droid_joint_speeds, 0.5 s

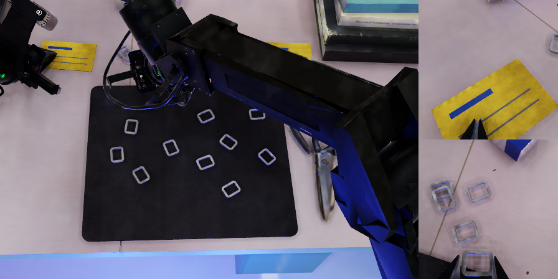R joints 37 131 103 -28 13 16, 472 15 40, 54 15 -83, 28 -96 1, 24. L joints -4 122 71 9 26 26, 515 193 12, 60 -49 -63, -64 -77 -1, 0. Camera 4 -7 703, 46 -7 -89, -4 -100 5

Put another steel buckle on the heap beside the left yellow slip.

[-0.08, 0.40, 0.65, -0.23, -0.08, -0.13, 1.00, 0.00, 0.00, 0.00, 0.00, 0.02, 0.00, 1.00]
